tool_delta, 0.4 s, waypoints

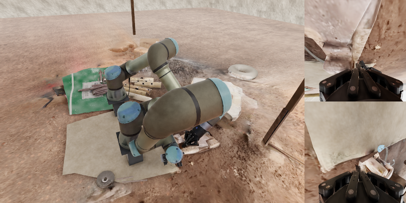R 166 883 595, 22 82 54, -20 -50 84, 0. L 206 840 637, -61 74 -26, 35 -4 -94, 0. Camera 732, 0 60 80, 100 0 0

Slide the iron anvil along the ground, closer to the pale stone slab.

R507498511500500501500 L506495508498499501499
